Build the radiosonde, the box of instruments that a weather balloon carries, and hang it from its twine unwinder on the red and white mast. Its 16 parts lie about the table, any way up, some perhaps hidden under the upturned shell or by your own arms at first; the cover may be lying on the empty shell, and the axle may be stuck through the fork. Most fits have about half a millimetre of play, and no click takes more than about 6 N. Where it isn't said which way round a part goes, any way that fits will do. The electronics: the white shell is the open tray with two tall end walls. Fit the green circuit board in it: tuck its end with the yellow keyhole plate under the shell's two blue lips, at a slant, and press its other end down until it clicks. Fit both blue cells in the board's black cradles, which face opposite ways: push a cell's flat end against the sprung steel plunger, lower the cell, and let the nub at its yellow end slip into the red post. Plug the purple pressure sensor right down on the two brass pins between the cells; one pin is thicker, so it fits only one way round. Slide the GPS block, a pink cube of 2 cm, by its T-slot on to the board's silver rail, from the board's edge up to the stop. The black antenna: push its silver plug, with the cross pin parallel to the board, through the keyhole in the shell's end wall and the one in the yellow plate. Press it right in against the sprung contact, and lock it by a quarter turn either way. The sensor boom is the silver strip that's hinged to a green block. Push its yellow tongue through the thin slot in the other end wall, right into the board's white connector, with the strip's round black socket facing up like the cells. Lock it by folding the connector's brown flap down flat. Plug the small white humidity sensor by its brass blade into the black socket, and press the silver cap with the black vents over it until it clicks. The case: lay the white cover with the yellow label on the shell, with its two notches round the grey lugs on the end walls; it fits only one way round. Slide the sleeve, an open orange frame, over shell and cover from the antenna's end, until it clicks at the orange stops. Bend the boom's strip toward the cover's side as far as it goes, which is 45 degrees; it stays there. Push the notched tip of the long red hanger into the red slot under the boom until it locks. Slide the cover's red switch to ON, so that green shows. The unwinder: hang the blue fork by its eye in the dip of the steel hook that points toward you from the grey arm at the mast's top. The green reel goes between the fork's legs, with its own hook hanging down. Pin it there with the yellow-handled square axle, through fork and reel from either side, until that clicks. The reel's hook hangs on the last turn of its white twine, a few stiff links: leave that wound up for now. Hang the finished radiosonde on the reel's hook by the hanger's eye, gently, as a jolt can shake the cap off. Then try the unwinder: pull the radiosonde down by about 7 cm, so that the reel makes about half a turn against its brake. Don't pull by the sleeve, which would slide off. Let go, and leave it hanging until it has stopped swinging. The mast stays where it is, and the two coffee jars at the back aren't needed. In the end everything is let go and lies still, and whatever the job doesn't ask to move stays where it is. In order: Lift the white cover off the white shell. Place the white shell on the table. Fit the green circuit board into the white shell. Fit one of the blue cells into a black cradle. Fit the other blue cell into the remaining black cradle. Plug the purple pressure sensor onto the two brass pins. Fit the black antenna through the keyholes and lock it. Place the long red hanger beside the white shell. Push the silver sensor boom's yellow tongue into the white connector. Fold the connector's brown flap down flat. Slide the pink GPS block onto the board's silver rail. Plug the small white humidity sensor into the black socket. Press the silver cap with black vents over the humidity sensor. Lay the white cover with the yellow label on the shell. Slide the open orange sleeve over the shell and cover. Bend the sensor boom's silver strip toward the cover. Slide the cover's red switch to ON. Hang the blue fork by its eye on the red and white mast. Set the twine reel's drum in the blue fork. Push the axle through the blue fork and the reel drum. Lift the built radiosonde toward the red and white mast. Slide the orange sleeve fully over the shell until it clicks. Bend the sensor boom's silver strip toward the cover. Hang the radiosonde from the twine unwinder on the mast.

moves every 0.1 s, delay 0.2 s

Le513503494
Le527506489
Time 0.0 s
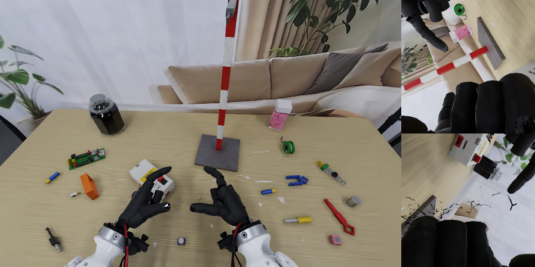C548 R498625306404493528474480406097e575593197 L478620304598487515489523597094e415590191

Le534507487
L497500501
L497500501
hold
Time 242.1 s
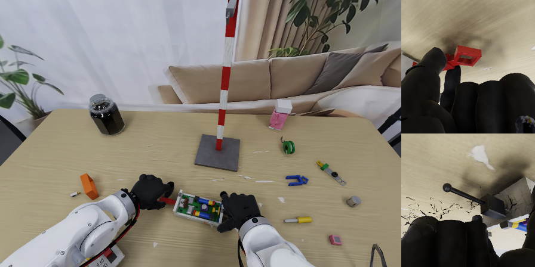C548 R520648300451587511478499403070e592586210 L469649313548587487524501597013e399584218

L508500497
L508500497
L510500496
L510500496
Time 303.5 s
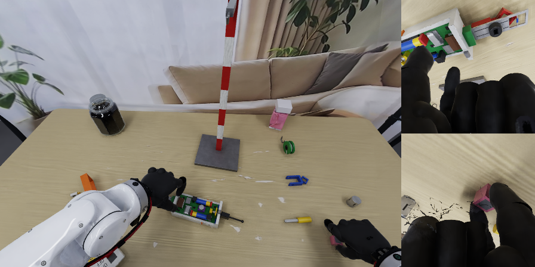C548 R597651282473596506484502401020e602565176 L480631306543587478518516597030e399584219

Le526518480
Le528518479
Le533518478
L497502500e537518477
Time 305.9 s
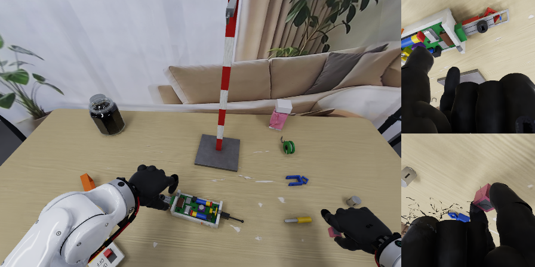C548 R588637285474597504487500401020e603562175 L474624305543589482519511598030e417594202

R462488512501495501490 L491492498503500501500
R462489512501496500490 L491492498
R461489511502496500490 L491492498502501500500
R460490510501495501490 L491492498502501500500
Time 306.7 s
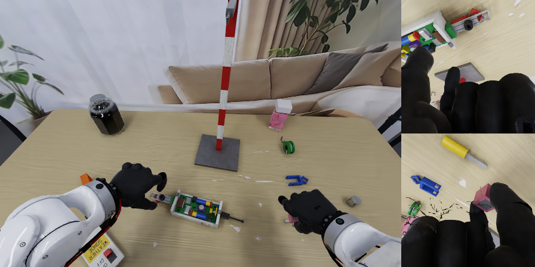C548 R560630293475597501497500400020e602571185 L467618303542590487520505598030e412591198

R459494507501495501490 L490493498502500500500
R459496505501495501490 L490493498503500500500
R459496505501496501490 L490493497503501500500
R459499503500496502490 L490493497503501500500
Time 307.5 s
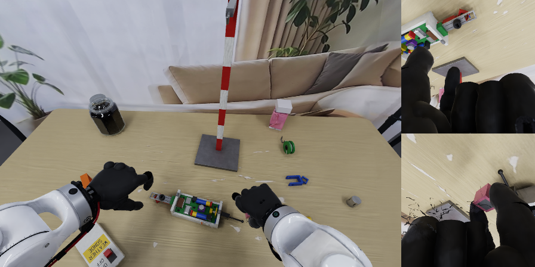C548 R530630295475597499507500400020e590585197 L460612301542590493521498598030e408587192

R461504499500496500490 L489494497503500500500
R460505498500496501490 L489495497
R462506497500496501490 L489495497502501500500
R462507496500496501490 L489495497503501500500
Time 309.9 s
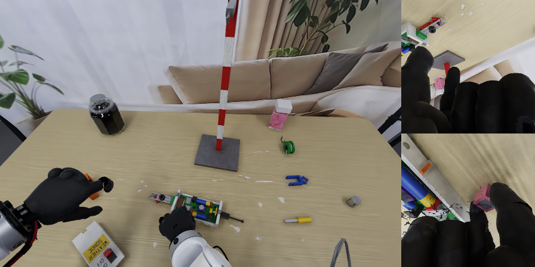C548 R481650289475597494524501403020e561597206 L439605296541591509525479594030e402577178

R501503499
R501503499
R501503499
R501502499
R501502499
R501502499499500499519 L508508496503506504500
R501501499499500499519 L516515493505511508500
R504495500500500500514 L520520490505514510500
R505485502 L521519490506514509500
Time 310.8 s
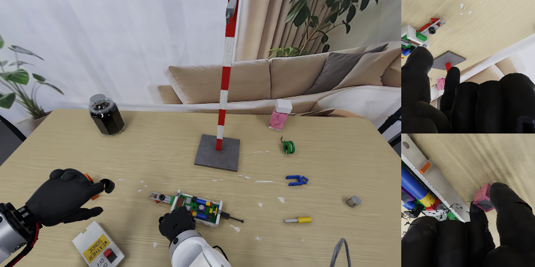C548 R481651289476597494524500403024e561597206 L440607295538592510531477592030e402577178

R510475505 L520518491505514509500
R514469509 L519518491504513509500
R511475509 L513511495503509506500
R517481512502500502500 L511509496503507504500
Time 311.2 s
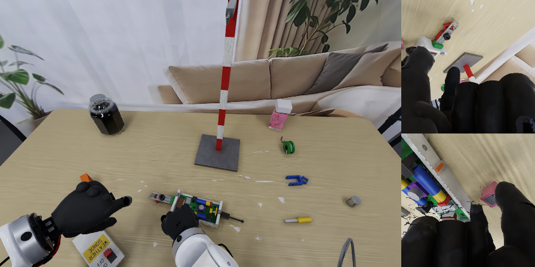C548 R484645289476597493524499403030e564597206 L448614292527596511551476582030e399575179

R525483515503500502500 L511509496504508505500
R533482520504500502500 L513511495504509506500
R519488512 L509507497503505504500
R521487511 L509507497503506504500
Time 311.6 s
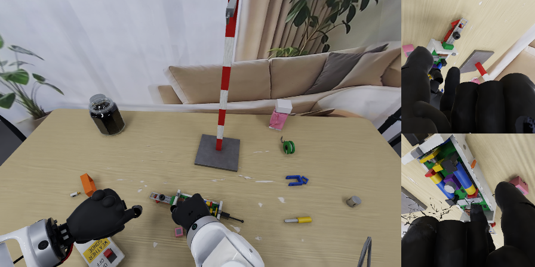C548 R492638293474596495525502403030e569596206 L453618289521597513563476574030e396574181

R525484511502500502500 L511510496504508505500
R534481515503501502500 L513511495504509506500
R521488509 L509507497502506504500
R521487507503500501500 L509506497502506504500
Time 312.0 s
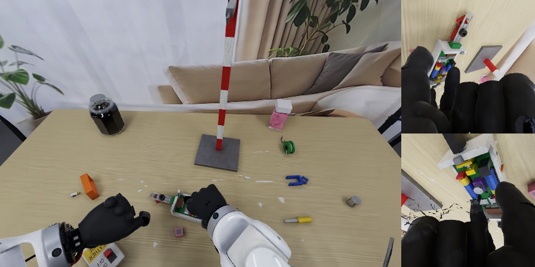C548 R502633298472596497525504403030e576594206 L457622288516597516571477567030e394574184

R526484506503500502500 L511509496504508506500
R535481510503501502500 L514511495505509506500
R521487507 L509507497503505503500
R522487505502500501500 L509507497502506504500
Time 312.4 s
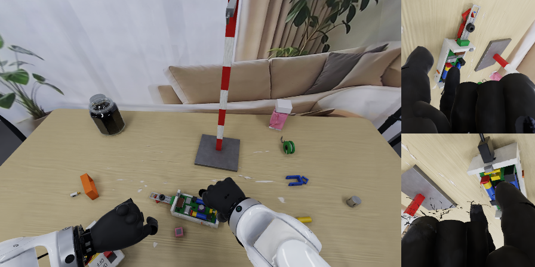C548 R512628300469595499525507403030e583591204 L461626286510598519579480558030e392573187

R526484502502499502500 L511509496504508506500
R535480505504500502500 L513511495504509506500
R522487503 L509507497502506503500
R523487500 L509507498503506504500
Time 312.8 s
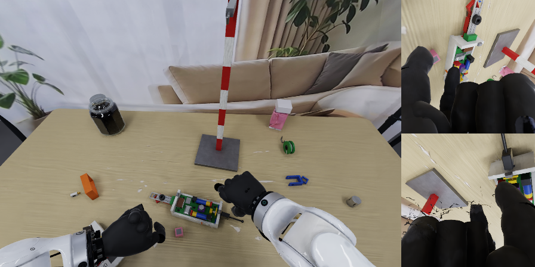C548 R522623302467594501525510404030e590586202 L464629284506597522586484549030e391574190

R526484498502500502500 L511509497504508506500
R534480500504500502500 L514511494504509506500
R522488499 L508506497503506503500
R522488497502500501500 L509506497503506503500
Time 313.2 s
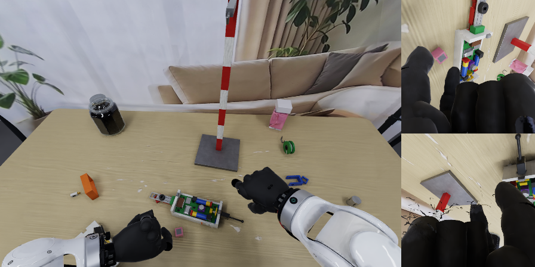C548 R532618302464593504525513404030e597580198 L468633282501596526591488540030e391575193

R526484494 L510509497504508506500
R532483495502500501500 L513510495504508506500
R521487497 L509507497502506504500
R517490495502500500500 L508506497502505503500
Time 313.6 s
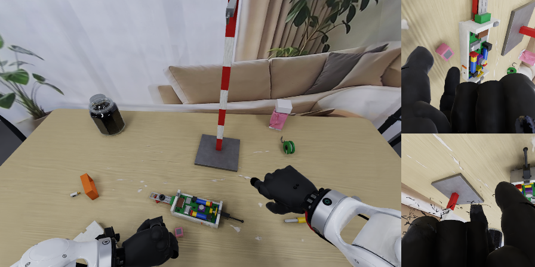C548 R542613300462592505525515404030e603573192 L472636281498595531595492530030e391576196

R515490494 L507505498503505503500
R515491494502500501500 L508505498502504502500
R512492495 L506503499502503502500
R509494496 L505502499502503502500
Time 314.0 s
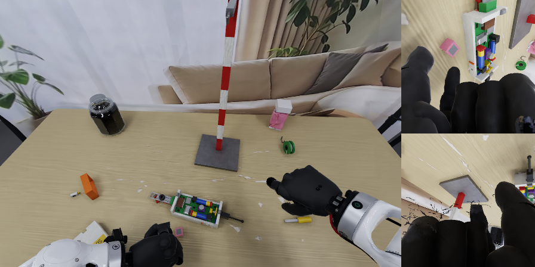C548 R549609298461592507525518405030e606568187 L475639279495594534597496523030e391577199

R507494497 L504502499501503501500
R506494498 L504502499501502501500
R506494498501500501500 L503503500501502502500
R505494498 L504502499
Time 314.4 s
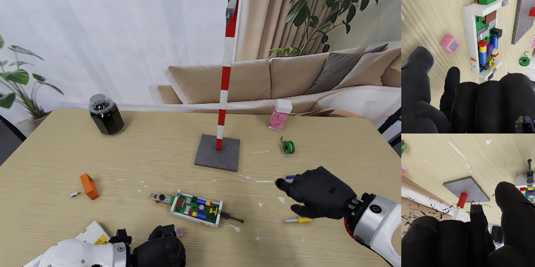C548 R553607296461592508524518405030e606565184 L477640279495593535598498519030e391577200

R505495497 L503502500501502501500
R502496498 L502501500
R500497500
R499498500
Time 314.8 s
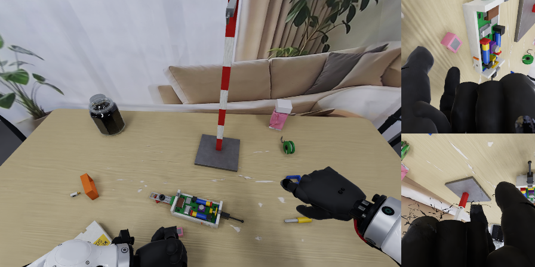C548 R556606295460591508524519405030e606564182 L477641278494593536599500517030e392578201

R499498500
R499498500
R499498500
hold
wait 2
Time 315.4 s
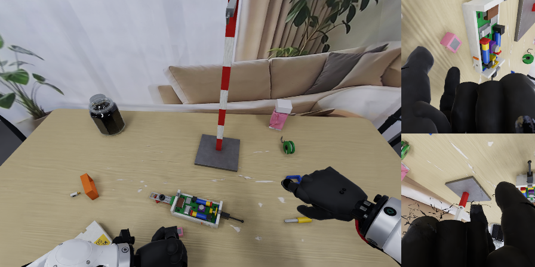C548 R556606295460591508524519405030e606564181 L478641278494593536599500517030e392578201

hold
L504506509
L507511516501500499500
L507511515
L505510512
L505509510
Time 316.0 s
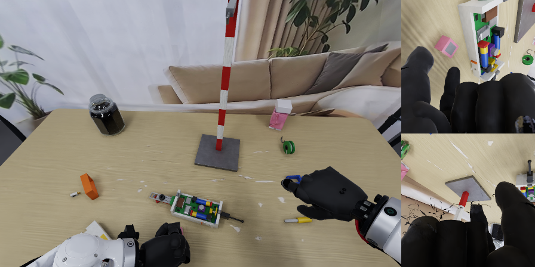C548 R556606295460591508524519405030e606564181 L479643281495593537599499517030e394580203

L504508509
L503506507
L502504506501499500500
L501505504
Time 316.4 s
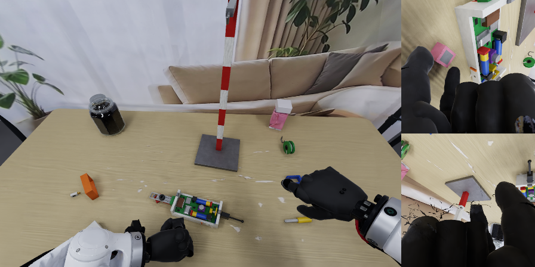C548 R556606295460591508524519405030e606564181 L481647286495593537599499517030e397583207

L500507502
L500505501
L500504500499500500494
L501505499500500499494
